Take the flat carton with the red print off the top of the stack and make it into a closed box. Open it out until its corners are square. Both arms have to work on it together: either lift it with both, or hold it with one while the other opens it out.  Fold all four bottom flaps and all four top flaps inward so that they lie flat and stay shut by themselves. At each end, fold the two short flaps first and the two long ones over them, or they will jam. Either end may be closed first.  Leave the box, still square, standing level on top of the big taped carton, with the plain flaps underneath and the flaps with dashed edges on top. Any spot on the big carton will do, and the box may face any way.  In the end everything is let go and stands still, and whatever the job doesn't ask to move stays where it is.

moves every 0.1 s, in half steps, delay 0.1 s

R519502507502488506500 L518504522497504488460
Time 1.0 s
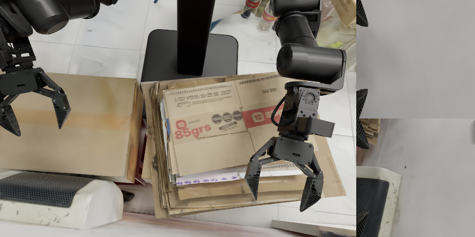C571 R418650285517558420402504482095e439643398 L551648244478526406403500523095e579645388

R537502513506476513500 L539508545492508477460
R533504514506478513500 L539514543494508479460e577484546
R531504514506478513500 L539518543496508478468e580476545
R540504516506474515500e447484518 L541512551493510473485
R532502512504478514500e452484515 L535516544496508478494
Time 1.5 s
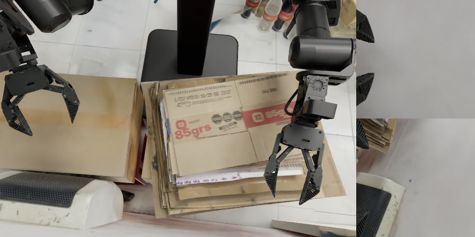C571 R427650287526563426407496464095e432642401 L559649253476524406406519529050e592642397

R529504515506478513500 L537516546496506478500
R540506516506474515500 L543510551491508475500
R533502514504478514500 L535516544495508481500
R533502514506476513500 L537518546496508478500
R540504516506472515500 L545514550493510473500
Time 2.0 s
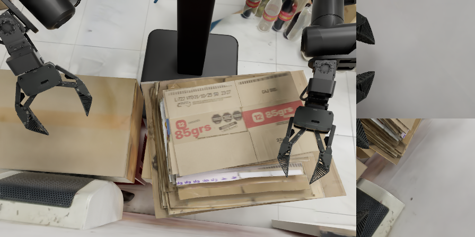C571 R436651291533569436417489445095e422638403 L569652264474523406414538534047e603635410

R532500510503478512500 L539516543496506478500
R532500512503478512500 L539520545496506478500
R541500514504474515500 L543514553493510475500
R534500510504478514500 L541518543497506480500
R532498510503478512500 L541518545496506478500
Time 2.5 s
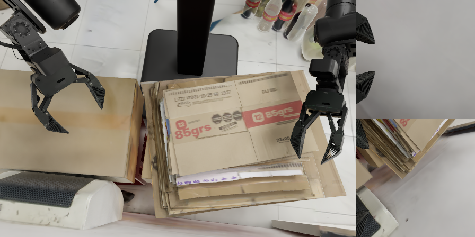C571 R445653295538576447433483428095e414633401 L578654275471522407427557537047e612625420

R537500513506472513500 L545514552493508473500
R532500510504478514500 L543518542496506478500
R529500509504478514500 L541518543497506480500
R539500514506472513500 L547514550493508475500
R529498509503478512500 L541518543496506478500
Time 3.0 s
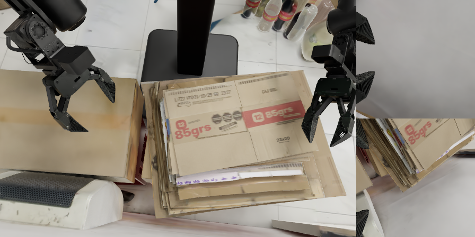C571 R454653299540582459452481415095e408628395 L587656286469522408443573537047e616617428

R529500509504480514500 L541518545496506478500
R538502510504474515500 L545514552493510475500
R531498506503478512500 L543516542497506480500
R529498507503478512500 L543514542496506478500
R536500511504474515500e481462453 L545512550493510473500
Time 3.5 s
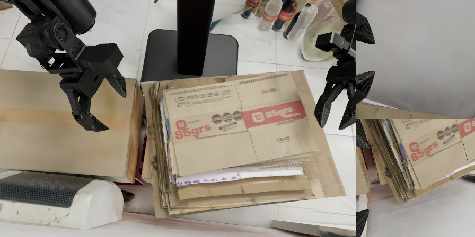C571 R463654302538588471472481406095e404623386 L597659297467523409461585536047e619609434

R531500508501478512500e480462458 L543514542496506478500
R526496505501478512500 L541514543497506480500
R536498511504474515500 L543512551493508475500
R531498506503478512500 L543514542497506480500
R535496505503478510500e500466452 L540512541495506481500
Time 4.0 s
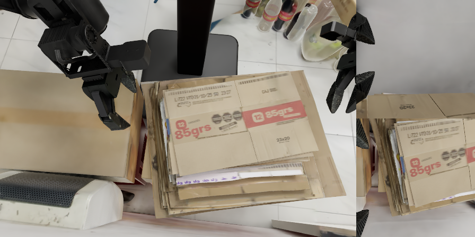C571 R472655306533593483495484401095e403616376 L607661309465524410482593532047e620602438

R534498510503478512500e500460448 L541510543494508477500
R526496505502478514500 L540512541497506480500
R515496500500488508500 L525506522497502488500
R516496498499490504500 L520506520498502492500
R518500504502490506500e500472471 L518506522497504490500
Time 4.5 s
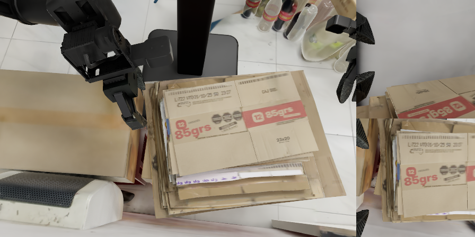C571 R479655308527596491513487402095e404610366 L614663317464525410498596528047e620599440

R518500504502490506500e500466469 L520506521499502488500
R508494498500490506500 L515504517498502492500
R506496498499492504500 L512502515498502494500
R509500502501494502500 L512504513500502494500
R511500501501494502500e499476482 L511502511498502494500
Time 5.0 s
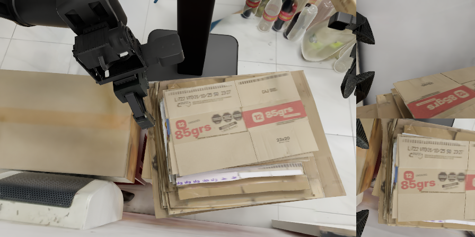C571 R482655309524597494521489403095e405606361 L618664321463526411506596526047e620597441

R509500502501494504500e498470478 L511504511498502494500
R503494497499496504500 L511504511
R504496499 L508502508499502496500
L505502505
Re498490494
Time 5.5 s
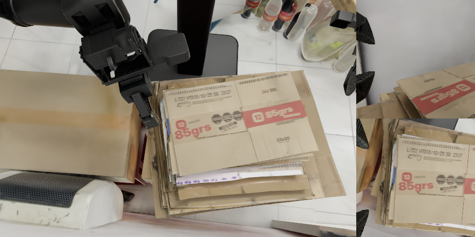C571 R484655310522597495525490404095e405602358 L620664323463527411510596525047e620597441

Re498490494
hold
hold
hold
Re492470488
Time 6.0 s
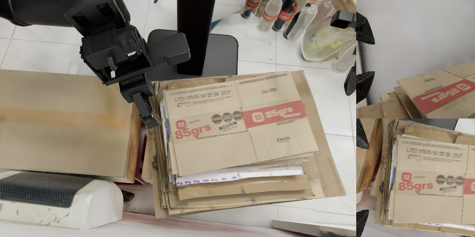C571 R484655310522597495525490404095e405600357 L620665324463527411510596524047e620597441

Re486442479
R494494493e487428476
R497496495e490424478
R492496494e492416477
R489496490e492408479
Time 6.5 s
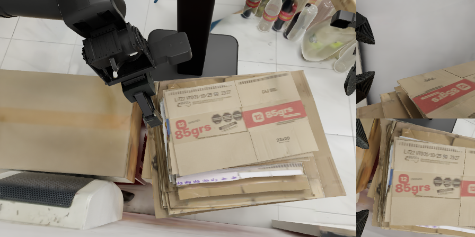C571 R485656311523597497526491404095e403589354 L620665324463527411511596525047e620597441

R488496487e497404480
R490498494e502400483
R493500498e505388482
R493500498e512376482
R492496492e511398487
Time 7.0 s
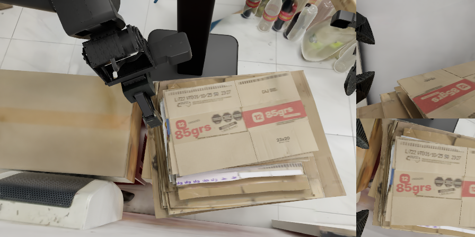C571 R485656311523597497527490404095e402575351 L620665324463527411511596525047e620597441

R492494494
R496498499
R499504504
R499502502
R499500504
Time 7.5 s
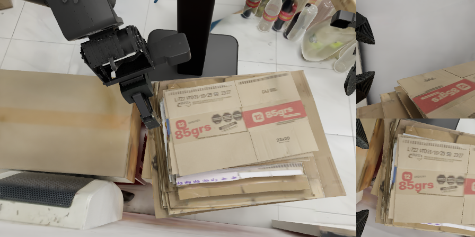C571 R484655309522597495526489404095e403566350 L620665324463527411511596525047e620597441

R500502506
R501502504
R501500504
hold
hold
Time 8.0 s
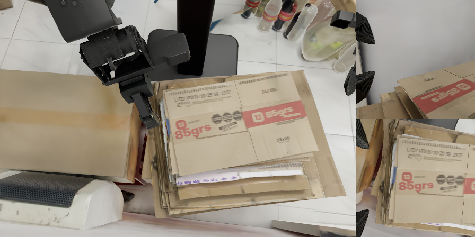C571 R484655309522597495525490404095e403564349 L620665324463527411511596525047e620597441

hold
hold
hold
R510528497502500508460 L498522509
R521556494504502514460 L499544519
R523558500503500512460 L498544517
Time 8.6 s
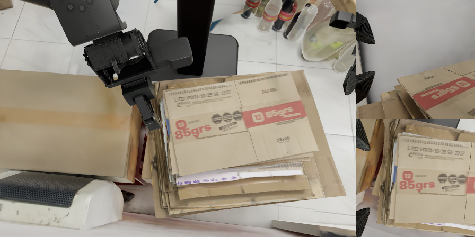C571 R485658308519598495524490403082e406565347 L620667325463527411511596524047e620597441

R523560500503500512476 L499542513
R521566494504504514491 L497548513
R523558500503502512500 L497542513
R523558500503502512500 L496542509
R522560496503502512500 L496544507
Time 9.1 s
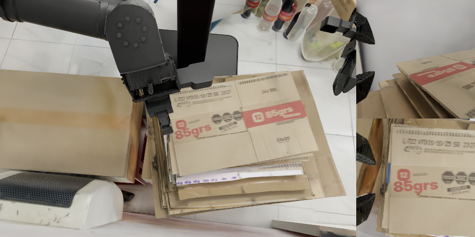C571 R490673307508600497523495403050e420572338 L620679330463527411511596525047e619602439

R520556499503502510500 L494542508
R511534501502502506500 L497524503
R510528499502500506500 L498520499
R509528495502502506500 L497522497
R509528502502502506500 L495522497
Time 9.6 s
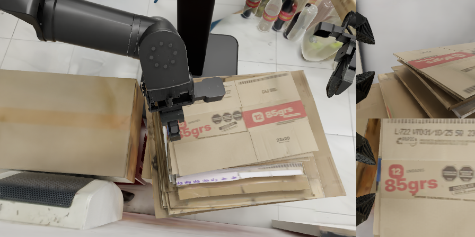C571 R494683306501600498522498402050e431578334 L619687331463527411511596525047e619606436

R506524500 L495516497
R506520500501500504500 L496514499
R504516499 L498512499
R506514500501500504500 L498510499
R504516499 L497510497
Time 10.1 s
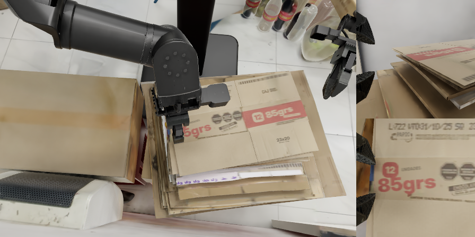C571 R495688305498600499521499402050e436581333 L619690332463527411511596525047e619608435

R504516501 L497510497
R502514501501502502500 L497508497
R502508501 L498504499
hold
hold
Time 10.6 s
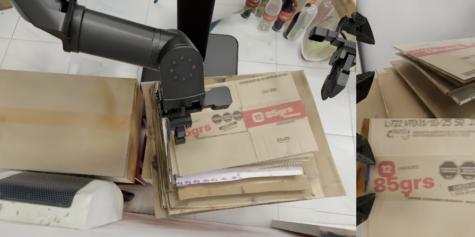C571 R496690306497600499521500402050e438583332 L618692332463527411511596525047e618609434

hold
R499506498
R500510500
R500510500
R501512502
R500512500
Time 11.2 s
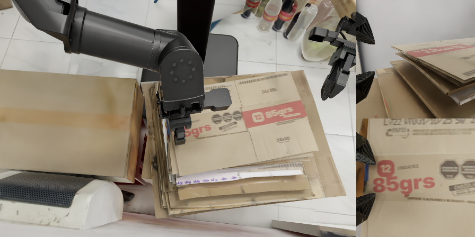C571 R496692305496600499520500402050e439584333 L618692331463527411511596525047e618609434

R501510502
R500510500
R502514499
R501512502e499520504
R501510502e499520504
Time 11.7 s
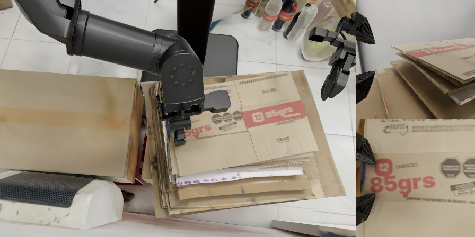C571 R496694305496600499520500402050e439585333 L618692331463527411511596525047e618609434

R501512504
R500500500
R500500500
R500498500
hold
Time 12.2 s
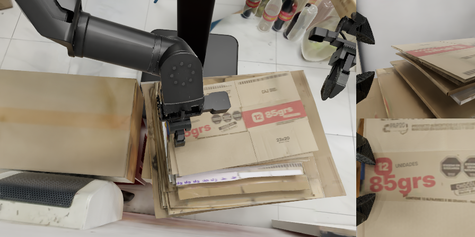C571 R496695305496600499520500402050e439587333 L618692331463527411511596525047e618609434

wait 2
R494494502
R488488503
R470490496
R456494491
R453502488
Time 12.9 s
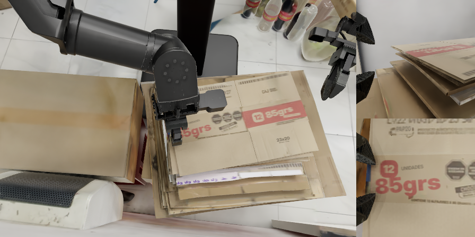C571 R493693305497600499521500402050e436585334 L618692331463527411511596525047e618609434

R462506490
R476510496
R489512497
R504508499
R509504502
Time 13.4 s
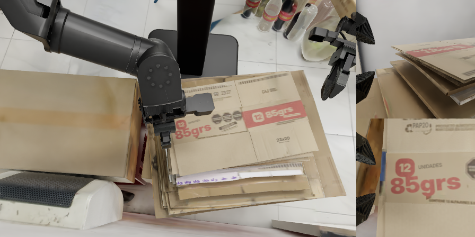C571 R486695303497600499520500402050e431585335 L618692331463527411511596525047e618609434

R524500506
R536500509
R544500511
R542502511
R544500509e531524500
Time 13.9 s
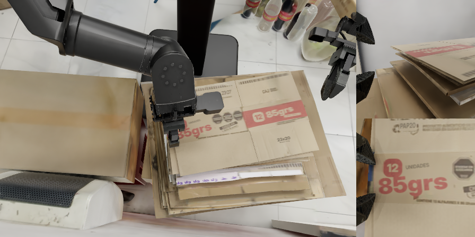C571 R493695305496600499520500402050e436587334 L618692331463527411511596525047e618609434

R544500511e533524499
R545502515
R545502513
R529502509
R514500507
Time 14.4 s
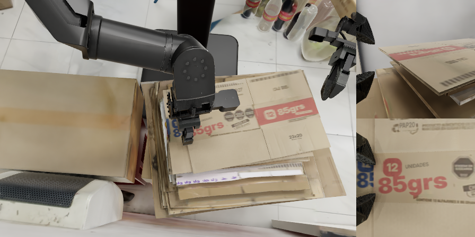C571 R502695307496600499520500402050e443590333 L618692331463527411511596525047e618609434

R501456502
R498414499
R503388487497502497500
R505386488498504492500
R510388491497506490500
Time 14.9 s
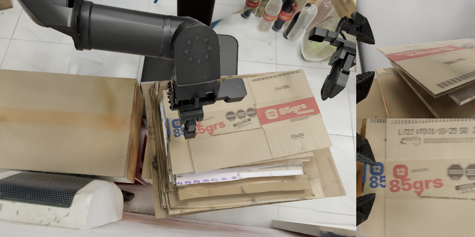C571 R503679308498600500520501402050e441582332 L618692331463527411511596525047e618609434

R509388487497508490500
R514390492497506490500
R512388491497506490500
R512388492497506488500
R511388489497508488500
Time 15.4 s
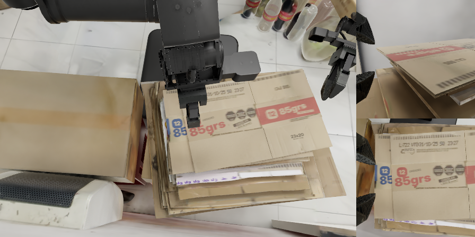C571 R506652307506600500514499401050e436569332 L618692331463527411511596525047e618609434

R512390492497506490500e490426509
R512388492497506490500e493418512
R510382483495508491500
R509386487495508491500
R510388491497506490500
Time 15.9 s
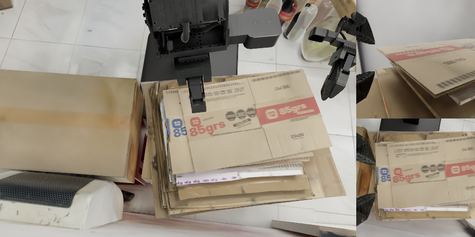C571 R509625307514599499508498400050e433553334 L618692331463527411511596525047e618609434

R512388492497506490500e495418528
R508430492496506493500e497440521
R499470488495504497500
R498496499
R498500499
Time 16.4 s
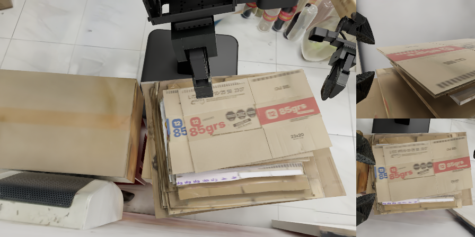C571 R511608306520598497504496400050e433541338 L618692331463527411511596525047e618610434

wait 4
L482506488
L465512476
L454508469
L456506468
L456504468
